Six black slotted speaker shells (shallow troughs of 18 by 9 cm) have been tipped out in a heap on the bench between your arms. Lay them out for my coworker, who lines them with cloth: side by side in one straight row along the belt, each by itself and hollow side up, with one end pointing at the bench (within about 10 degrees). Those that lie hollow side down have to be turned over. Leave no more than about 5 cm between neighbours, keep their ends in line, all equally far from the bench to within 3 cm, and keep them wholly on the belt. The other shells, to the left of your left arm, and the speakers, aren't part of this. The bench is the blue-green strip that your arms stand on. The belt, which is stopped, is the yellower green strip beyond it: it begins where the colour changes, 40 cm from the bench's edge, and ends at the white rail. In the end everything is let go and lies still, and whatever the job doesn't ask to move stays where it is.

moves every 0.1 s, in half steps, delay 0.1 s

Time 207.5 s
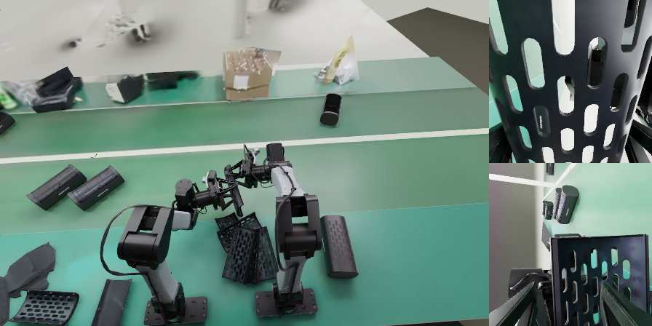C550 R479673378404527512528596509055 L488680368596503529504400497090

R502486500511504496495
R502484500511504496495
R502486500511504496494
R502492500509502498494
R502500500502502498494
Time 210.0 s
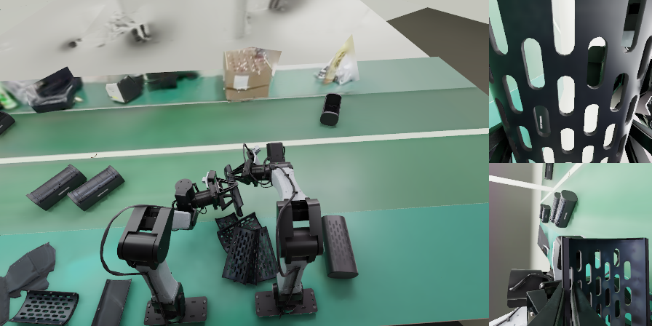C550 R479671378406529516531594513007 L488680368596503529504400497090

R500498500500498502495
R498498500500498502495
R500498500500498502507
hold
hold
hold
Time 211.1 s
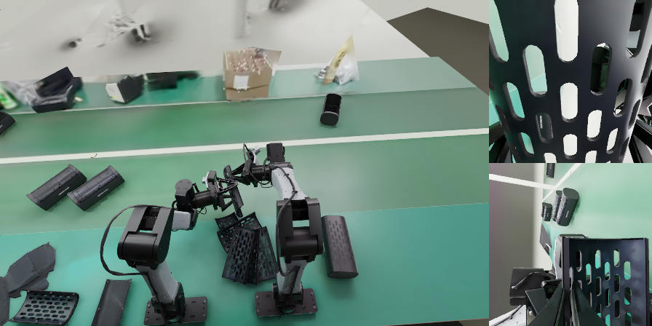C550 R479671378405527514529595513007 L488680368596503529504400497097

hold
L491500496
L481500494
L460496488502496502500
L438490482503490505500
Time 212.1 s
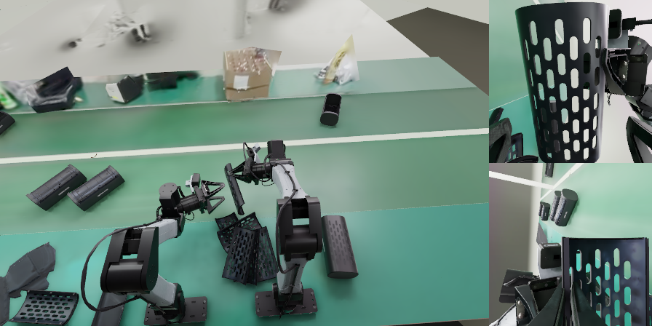C550 R482670381407532516535592517007 L473675365588510547515401492097

R581572532501510445500 L435506489502462541500
R560564516497508455500 L451516490497474534500
R563562512499506455500 L451514490497476536500
R570560518499508451500 L447506492499478538500
R563552521500508459500 L454488495504482533500
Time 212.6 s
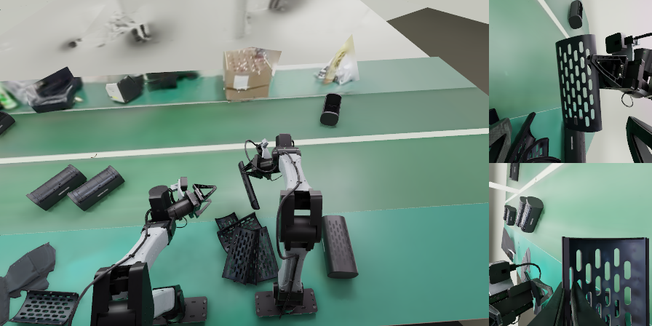C550 R493678388419554522558580519007 L463679362573529562536407500097

R573556524499508455500 L450476496507484538500
R578558527499508453500 L446478496506486544500
R569552524498508457500 L452480495505488538500
R575556525501508455500 L449480492504490542500
R581558526499510451500 L445484487499490545500
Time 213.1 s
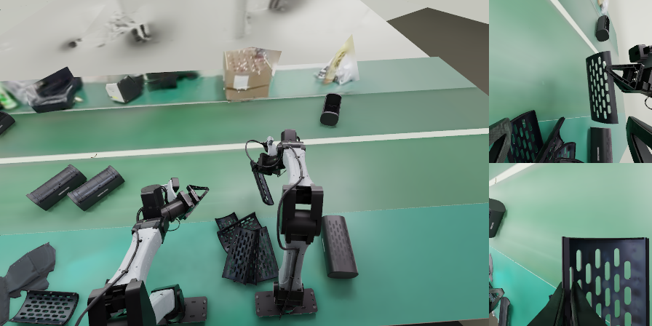C550 R504685394434570527575564519007 L454680362559544568555417506097

R571550524500508457500 L453478491501492539500
R578552527501510453500 L449476490500494543500
R584554529502510449500 L443480487497496546500
R572546526500510457500 L451478488499498538500
R580550530503510452500 L447480488496500542500
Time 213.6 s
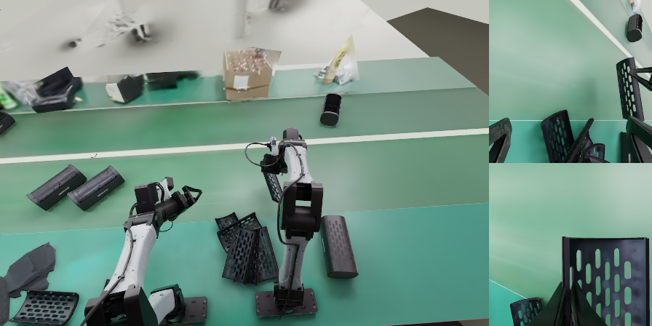C550 R515692399453583530588544518007 L444680361543559568573433513097

R587552535506512446500 L442488485489502547500
R573542533506510456500 L453486489491502537500
R578544538509510453500 L449490490488506538500
R581548542510512447500 L444496485482508541500
R587554545512514439500 L434494485476510548500
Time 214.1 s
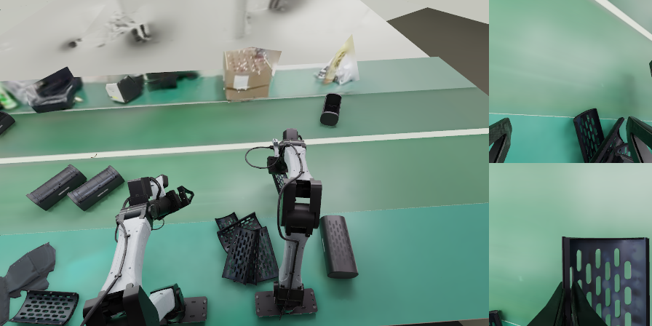C550 R525699403474591533596522516007 L435680359529573562586452516097

R585560545513514435500 L430490482476512550500
R578566538511514433500 L433492477472516550500
R570574530509514431500 L432496472468518549500
R557574523509512432500 L436494473467520544500
R551566518510514439500 L442494472468520539500
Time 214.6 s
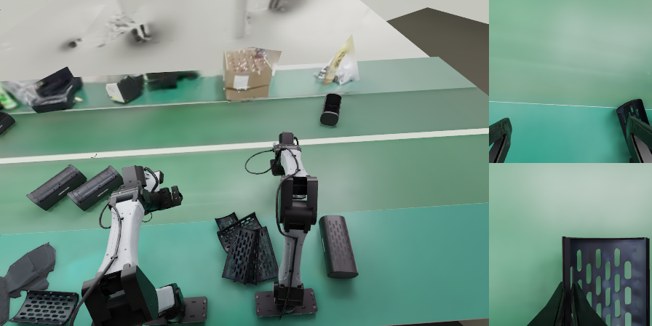C550 R535709409506592539599489512007 L423681358510588547597482514097

R548548515510514447500 L456492475474516530500
R542538514510512457500 L468490477479512522500
R538530512511510465500 L479488482485510515500
R531532506507510473500 L482486486489508512500
R526532501505510476500 L486486489492506509500
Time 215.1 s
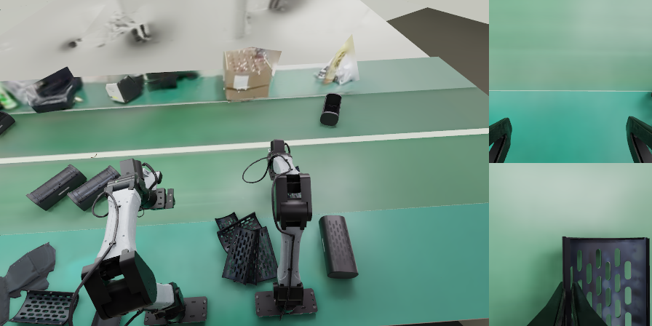C550 R538716411523588542595470509007 L417682355501594535600496508097

R522532500504508478500 L487484491495504507500
R521528498504508480500 L489484494495502505500
R519528496503508484500 L493482497
R519528496503508484500 L494484497
R519526496501508486500 L494484497
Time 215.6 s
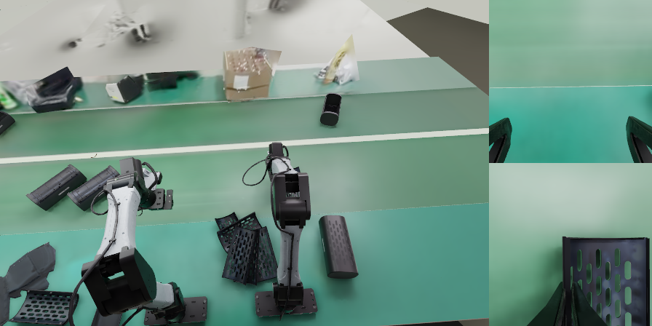C550 R539719412527586543594467508007 L416682355499595532600499507097

R520524494501508486500 L496484497
R518518493500506488500 L496486497
R517514495502506488500 L498492498
R518514493500506488500
R518514493500506488500
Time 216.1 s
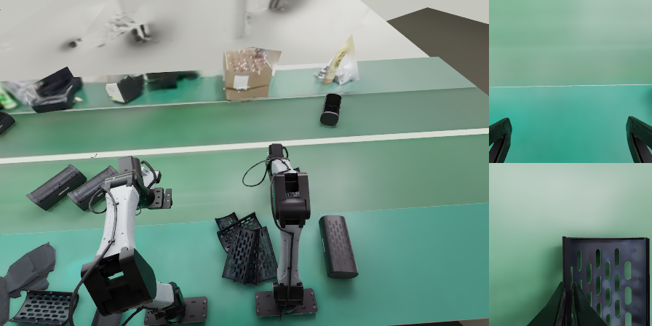C550 R539720412528586543594466508007 L416680354499595532600499506097

R516512493500506488500
R511508496500506490500
R506504499501504494500
R504500501
hold
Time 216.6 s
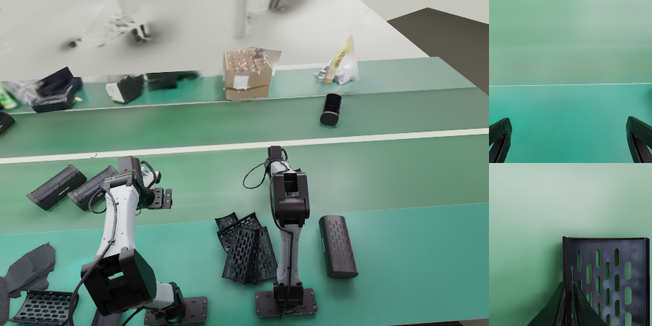C550 R541722411533584543592461506007 L416680354499595532600499506097

hold
hold
hold
R500500498500500502514
R500500498500500502512
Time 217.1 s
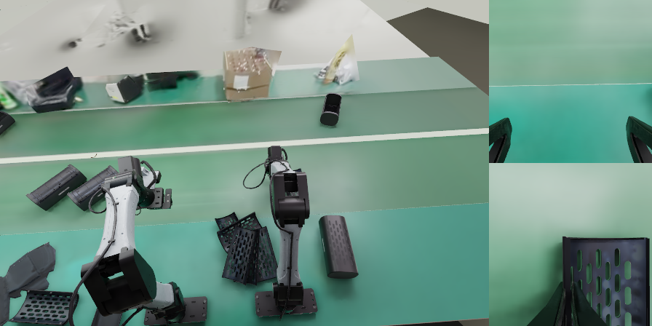C550 R541722411534584543592460506011 L416680354499595532600499506097

R498500498500500502507
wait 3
R494490497
R491482492
R481456474501502504500
R474432456503506507500
R459402429508508512500
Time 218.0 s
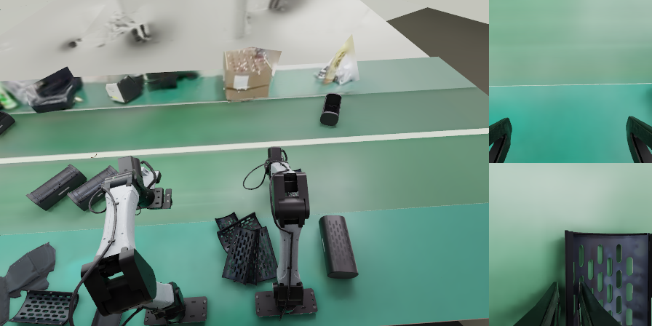C550 R540722408533585541592461506019 L416680354499595532600499506097

R450384411511512514500
R453396405511512514500
R458420410508512514500
R466444412504512513500
R479466433500510508500
